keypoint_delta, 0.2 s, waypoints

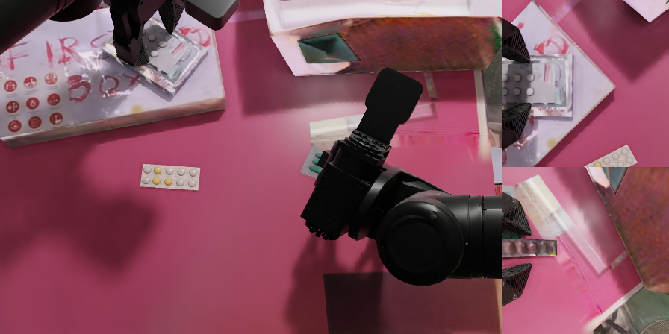R 156 841 285, 28 87 40, 86 -4 -50, 37. L -130 795 444, -1 100 -2, -55 -2 -84, 51. Camera 856, 0 95 32, 100 0 0

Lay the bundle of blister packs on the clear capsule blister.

R500498501519499490480500513 L500500500490499491503500510
